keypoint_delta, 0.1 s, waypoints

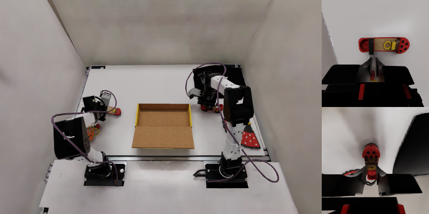R 288 904 589, 2 100 4, 23 -4 97, 23. L -374 908 540, -3 74 67, 95 22 -20, 12. Camera 946, -2 84 54, 100 2 0

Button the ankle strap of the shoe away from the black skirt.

R497501501499500497500500506 L494520492509454538532459534
